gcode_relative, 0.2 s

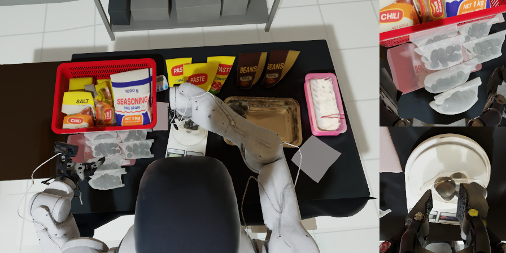R 505 -18 85, 5 -1 -100, 0 -100 1, 33. L 355 349 195, 79 -22 -57, -25 -97 3, 120. Camera 75 -24 1262, 32 0 -95, -5 -100 -2

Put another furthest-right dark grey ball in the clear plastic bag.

T1 G91 G1 X-0.5 Y0.0 Z14.3 A0.0 B-0.2 C0.1 S39.9
